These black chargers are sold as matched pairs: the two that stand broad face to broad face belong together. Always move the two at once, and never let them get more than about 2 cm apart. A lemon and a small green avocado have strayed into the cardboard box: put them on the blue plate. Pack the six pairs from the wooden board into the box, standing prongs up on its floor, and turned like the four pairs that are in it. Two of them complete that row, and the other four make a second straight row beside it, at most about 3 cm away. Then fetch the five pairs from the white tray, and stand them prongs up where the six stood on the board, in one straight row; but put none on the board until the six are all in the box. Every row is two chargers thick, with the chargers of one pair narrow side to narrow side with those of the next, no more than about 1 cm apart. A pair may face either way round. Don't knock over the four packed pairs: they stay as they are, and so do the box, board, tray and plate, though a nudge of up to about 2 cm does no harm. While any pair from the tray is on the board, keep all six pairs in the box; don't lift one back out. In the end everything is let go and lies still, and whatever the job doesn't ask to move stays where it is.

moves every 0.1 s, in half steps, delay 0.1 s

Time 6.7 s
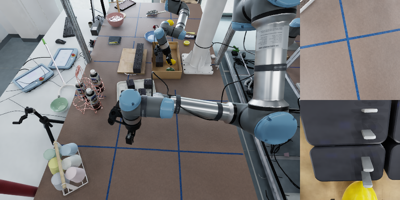C555 R549747526540591496509500600065 L479691332496600504525497597088

R500472502500500500460
R500450504500500500460
R489406527500502504460
R479366549500504506460
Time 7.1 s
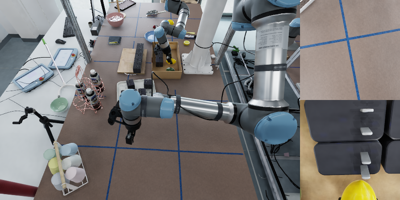C555 R549743526540591496509500600049 L479691332496600504525497597088

R459358594503506512460
R443364631503510516490
R429394666503512520490
R418422691503512524490
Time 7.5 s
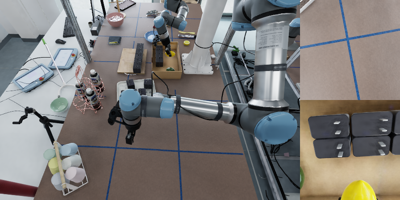C555 R544726537535593496512500599049 L479691332496600504525497597088

R411452705505514526490
R407472713505514528490
R405486717505514528490
R405492717505514528490
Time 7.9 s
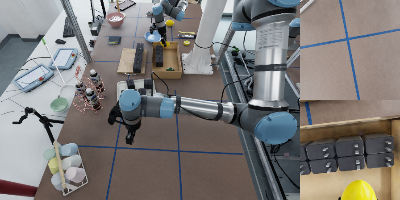C555 R531721565523597496519500598049 L479691332496600504525497597088

R405498717505514528490
R403502717507516528490
R405514717507516528490
R405524717507516528490
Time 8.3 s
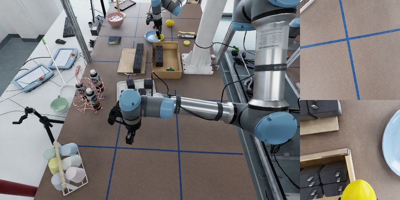C555 R521721588513599497524500597049 L479691332496600504525497597088

R414554697507514526490
R423578678507512522490
R445586631505508516490
R463586592505506510490
